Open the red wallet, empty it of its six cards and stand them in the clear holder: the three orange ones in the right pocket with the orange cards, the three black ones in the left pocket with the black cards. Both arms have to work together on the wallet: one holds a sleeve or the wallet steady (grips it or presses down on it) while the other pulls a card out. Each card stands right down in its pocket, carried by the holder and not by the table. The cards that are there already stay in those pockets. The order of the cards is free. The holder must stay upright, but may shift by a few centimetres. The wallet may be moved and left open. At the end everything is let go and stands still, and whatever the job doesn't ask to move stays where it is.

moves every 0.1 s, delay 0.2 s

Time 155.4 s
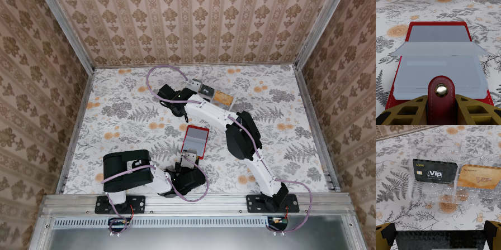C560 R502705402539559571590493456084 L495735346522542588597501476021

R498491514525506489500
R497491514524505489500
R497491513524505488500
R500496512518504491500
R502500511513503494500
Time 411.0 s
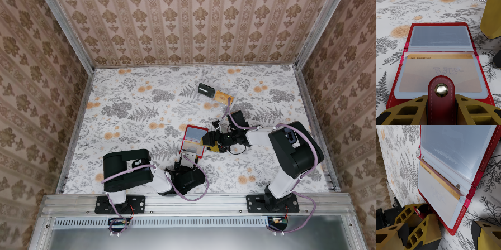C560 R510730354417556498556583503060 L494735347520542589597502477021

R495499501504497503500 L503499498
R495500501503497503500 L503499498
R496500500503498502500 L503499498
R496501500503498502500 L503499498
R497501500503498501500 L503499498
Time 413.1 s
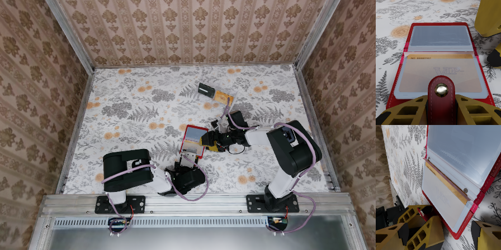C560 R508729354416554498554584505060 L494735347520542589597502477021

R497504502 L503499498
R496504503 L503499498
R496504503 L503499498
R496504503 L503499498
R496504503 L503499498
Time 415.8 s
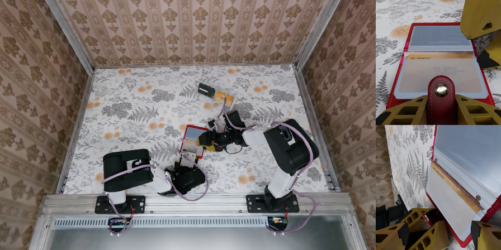C560 R505729354415552496552585507059 L494735347520542589597502477021

R503507504500503497500 L503499498
R503507504500503497500 L503499498
R503507504500503497500 L503499498
R503507504500503497500 L503499498
R503507504500503497500 L503499498
R503507504500503497500 L503499498
R503507504500503497500 L503499498
R503507504500503497500 L503499498
R503507504500503497500 L503499498
R503507504501503497500 L503499498
R503507504501503497500 L503499498
R502506504500505492500 L503499498
R501504505499508486500 L503499498
R500502505498510481500 L503499498
R502500504497512479500 L503499498
R503496504496513479500 L503499498
R503492504496513480500 L503499498
R503492506496514479500 L503499498
R504492506496514478500 L503499498
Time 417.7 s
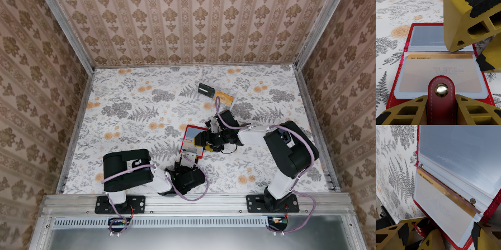C560 R503732355427569501569573502059 L494735347520542589597502477021

R503493508496515478500 L503499498
R503493510497515479500 L503499498
R503496510497516478500 L503499498
R504500509496516477500 L503499498
R505499507497513484500 L503499498
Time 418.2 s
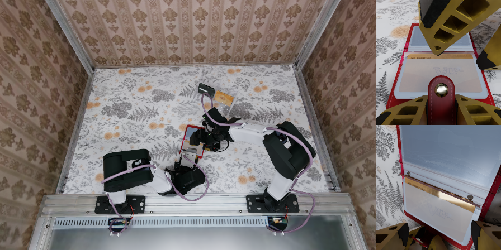C560 R502732355449586505585551490059 L494735347520542589597502477021

R507497507499510490500 L503499498
R508495506500508495500 L503499498
R504494506500506498500 L503499498
R501493507501505500500 L503499498
R499493507501504501500 L503499498
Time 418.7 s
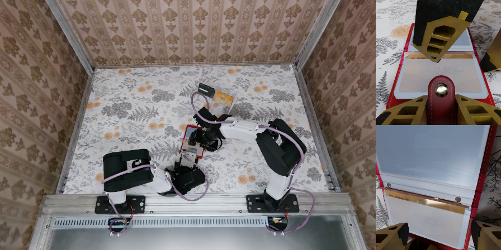C560 R503734356465593505592536481059 L494735347520542589597502477021

R499493507501504501500 L503499498
R499492507501503501500 L503499498
R499492507501503501500 L503499498
R499491507502503501500 L503499498
R499491507502503501500 L503499498
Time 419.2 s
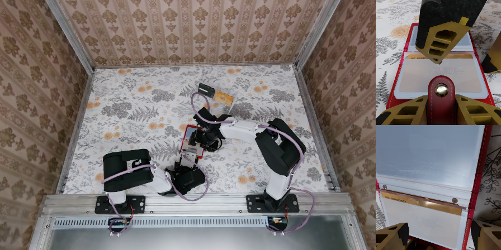C560 R503735356466594505592535480059 L494735347520542589597502477021

R499491507502503501500 L503499498
R499491507501503501500 L503499498
R498491507501503501500 L503499498
R498491506501503502500 L503499498
R498491507502503502500 L503499498
R498491507502503502500 L503499498
R498491507502503502500 L503499498
R498491507502503502500 L503499498
R498491507502503502500 L503499498
R498492506502502502500 L503499498
R498492506502502502500 L503499498
R498493505 L503499498
R498493505 L503499498
R498494505 L503499498
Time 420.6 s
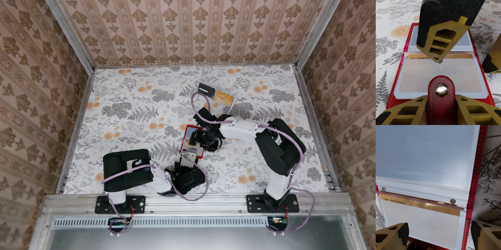C560 R504735356466594505592534478059 L494735347520542589597502477021

R497494505 L503499498
R497494504 L503499498
R497494504 L503499498
R498494505 L503499498
R498494505 L503499498
R498494505 L503499498
R497494504 L503499498
R497494504 L503499498
R497494505 L503499498
R498494505 L503499498
R498494505 L503499498
R497494505 L503499498
R497494504 L503499498
R497494504 L503499498
R497494505 L503499498
R498494505 L503499498
R498494505 L503499498
R498495505 L503499498
R498494504 L503499498
R498495504 L503499498
R498495504 L503499498
R499495504 L503499498
R499495504 L503499498
R499495504 L503499498
R498495504 L503499498
R498495504 L503499498
R498495504 L503499498
R498495503 L503499498
R498495503 L503499498
R498495503 L503499498
R499495503 L503499498
R499495503 L503499498
R499495503 L503499498
R499495503 L503499498
R499495503 L503499498
R499495503 L503499498
R499495502 L503499498
R499496501 L503499498
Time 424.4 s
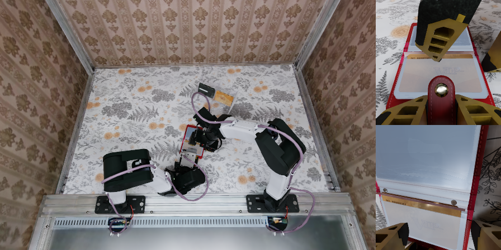C560 R503735356466594506591535478059 L494735347520542589597502477021

R499496501 L503499498
R499497501 L503499498
R499497500 L503499498
R499497500 L503499498
R499497500 L503499498
R499497500 L503499498
R499497500 L503499498
R499497500 L503499498
L503499498
L503499498
L503499498
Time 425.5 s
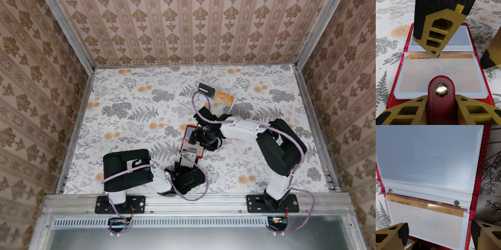C560 R503734357465593507591536478059 L494735347520542589597502477021

L503499498
R500501500 L503499498
R499502500 L503499498
R499502500 L503499498
R499503500 L503499498
R499504499 L503499498
R499504499 L503499498
R499505499 L503499498
R500505499 L503499498
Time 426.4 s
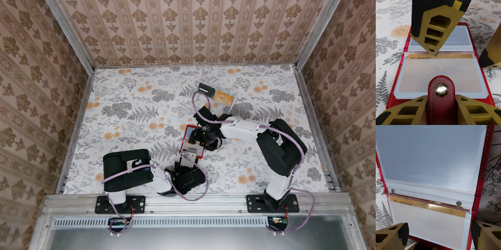C560 R503733357464593508591537479059 L494735347520542589597502477021

R500505499 L503499498
R501505499 L503499498
R501505499 L503499498
R501505499 L503499498
R500505498 L503499498
R500505498 L503499498
R501505499 L503499498
R501505499 L503499498
R501505499 L503499498
R501505499 L503499498
R501505499 L503499498
R501505499 L503499498
R501505498 L503499498
R501505499 L503499498
R501505499 L503499498
R501505499 L503499498
R500505498 L503499498
R500505498 L503499498
R501505499 L503499498
R501505499 L503499498
R501505499 L503499498
R501505499 L503499498
R501505499 L503499498
R501505499 L503499498
R501505499 L503499498
R501505499 L503499498
R501505499 L503499498
R501505499 L503499498
R501505499 L503499498
R501505499 L503499498
R501504499 L503499498
R501502499 L503499498
L503499498
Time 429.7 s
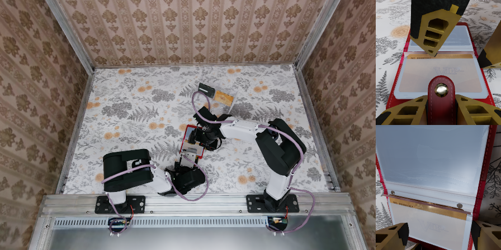C560 R503734357464593508591536478059 L494735347520542589597502477021

L503499498
L503499498
R500500499499500500495 L503499498
R500500499499500500495 L503499498
R500500499500500500495 L503499498
L503499498
L503499498
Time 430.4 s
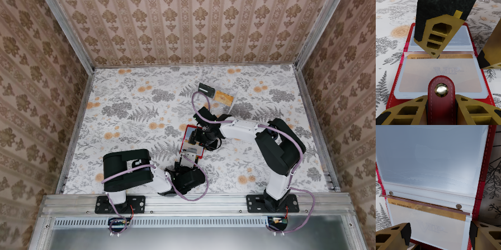C560 R503734357465593508591536478055 L494735347520542589597502477021

L503499498
L503499498
L503499498
L503499498
L503499498
L503499498
L503499498
L503499498
L503499498
L503499498
L503499498
L503499498
L503499498
L503499498
L503499498
L503499498
R500500500 L503499498
R500501500 L503499498
L503499498
R500501500 L503499498
R500501501500500500495 L503499498
R500501501500500500495 L503499498
R500500501500500500495 L503499498
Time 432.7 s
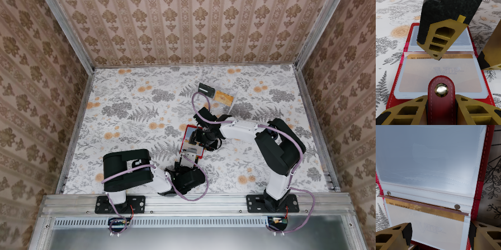C560 R503735357465593508591536478052 L494735347520542589597502477021

L503499498
L503499498
L503499498
L503499498
L503499498
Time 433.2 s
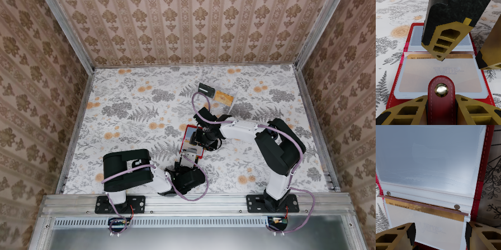C560 R503735357465593508591536478046 L494735347520542589597502477021

L503499498
L503499498
L503499498
L503499498
L503499498
L503499498
L503499498
L503499498
L503499498
L503499498
L503499498
L503499498
L503499498
L503499498
L503499498
L503499498
L503499498
R499500500500500500495 L503499498
R499500500500500500495 L503499498
R499500501500500500494 L503499498
R498500501 L503499498
R498500501 L503499498
R497499502 L503499498
R497499502 L503499498
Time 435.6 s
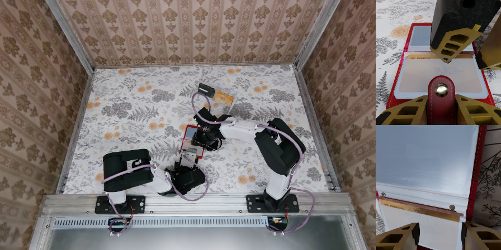C560 R504735357466594507591534478039 L494735347520542589597502477021

R497499502 L503499498
R497499502 L503499498
R497499502 L503499498
R497499502 L503499498
R497499502 L503499498
R497499502 L503499498
R497499502 L503499498
R497499502 L503499498
R498499502 L503499498
R498499502 L503499498
R498497503 L503499498
R498495503 L503499498
R498494503 L503499498
R497492503 L503499498
R497491503 L503499498
R497489504 L503499498
R497489504 L503499498
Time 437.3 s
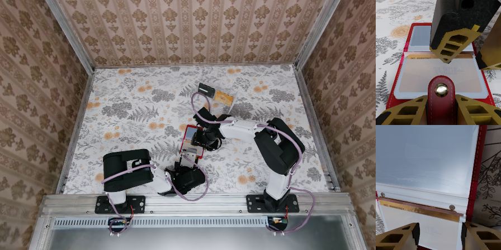C560 R504735357467594507591534478039 L494735347520542589597502477021

R497490503 L503499498
R497491503 L503499498
R497491503502499502500 L503499498
R497491503502499502500 L503499498
R497491503 L503499498
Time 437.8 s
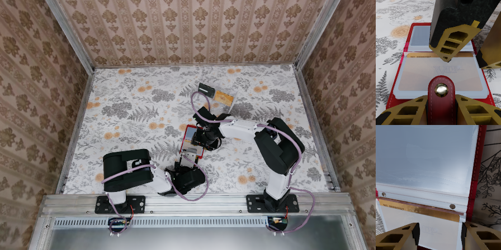C560 R504735357467594506592533477039 L494735347520542589597502477021

R497491503502499502500 L503499498
R497491503502499502500 L503499498
R497492503502499502500 L503499498
R497492503502499502500 L503499498
R497493502502499502500 L503499498
R497493502502499502500 L503499498
R497493502502499502500 L503499498
R497493502502499503500 L503499498
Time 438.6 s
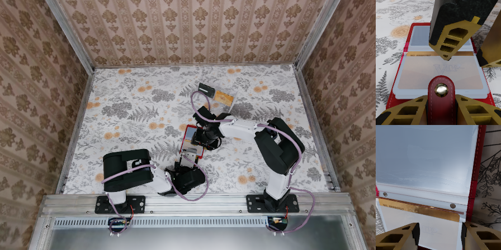C560 R504734357468594506592533477039 L494735347520542589597502477021

R497493502502499502500 L503499498
R497493502502499502500 L503499498
R497494502502499502500 L503499498
R497493502502499502500 L503499498
R497493502502499503500 L503499498
R497493502502499503500 L503499498
R497494502502499502500 L503499498
R497494503502499502500 L503499498
R497494503502499503500 L503499498
R497495503502499502500 L503499498
R497495504502499502500 L503499498
R497495504502499503500 L503499498
R497495504502499503500 L503499498
R497496504502499502500 L503499498
R497496504502499502500 L503499498
R497496504502499502500 L503499498
R497496504502499502500 L503499498
R497496504502499502500 L503499498
R497496504502499502500 L503499498
R497496504502499502500 L503499498
R497496504 L503499498
R497496503 L503499498
R497496503 L503499498
R497496504 L503499498
R497496503 L503499498
R497496503 L503499498
R497495503 L503499498
R497494503 L503499498
R497493503 L503499498
R497494503 L503499498
R497494503 L503499498
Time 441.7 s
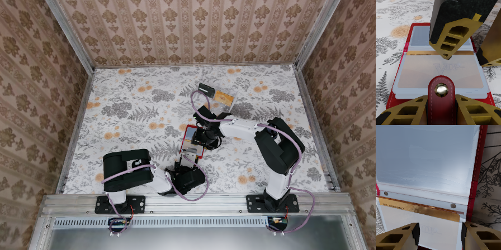C560 R504734357467594506592533478039 L494735347520542589597502477021

R497494503 L503499498
R497494503 L503499498
R497495503 L503499498
R497495503 L503499498
R497495503 L503499498
R497495503 L503499498
R497495503 L503499498
R497495503 L503499498
R497495503 L503499498
R497495502 L503499498
R497495502 L503499498
R497495502 L503499498
R499496502502500502520 L503499498
R501496502502500502520 L503499498
R505499500501501501510 L503499498
R511503497 L503499498
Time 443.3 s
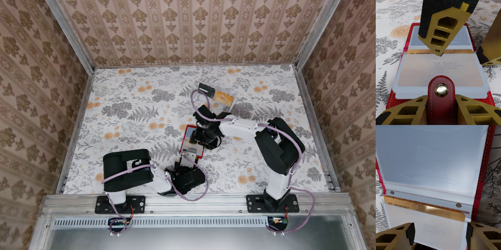C560 R502733358465593506591536479053 L494735347520542589597502477021

R509496497498501491522 L503499498
R507488498495501483522 L503499498
R503491499493501477525 L503499498
R507509492488502470514 L503499498
R520534477483503469507 L503499498
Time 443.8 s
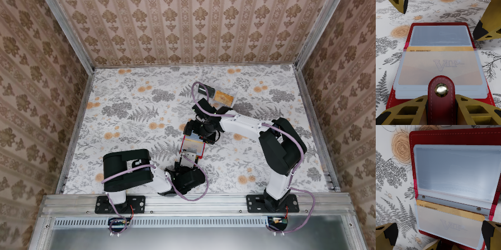C560 R498723365461591514589541481083 L494735347520542589597502477021

R528542472481504467500 L503499498
R530535474483505468500 L503499498
R523527480486505471500 L503499498
R522525479487504474500 L503499498
R528529475487504477500 L503499498
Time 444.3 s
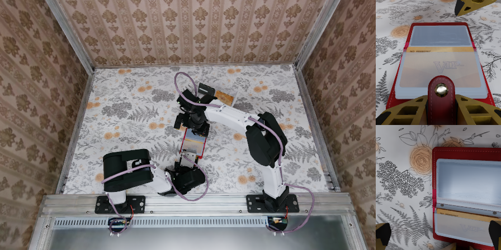C560 R492721369476597510595525480093 L494735347520542589597502477021

R532532474487504479500 L503499498
R531534475488503480500 L503499498
R529535476489503482500 L503499498
R528536477489503482500 L503499498
R528536476489503483500 L503499498
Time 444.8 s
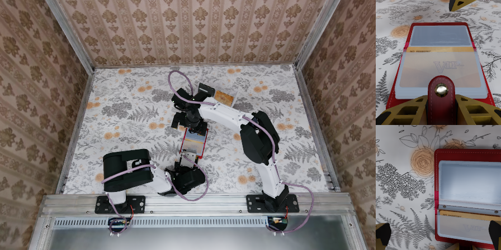C560 R491721370482598509596519479093 L494735347520542589597502477021

R528536476489503483500 L503499498
R528535476489503482500 L503499498
R528535476489503482500 L503499498
R528535476489503482500 L503499498
R528533476489503483500 L503499498
R528532476489503483500 L503499498
R528532475489503483500 L503499498
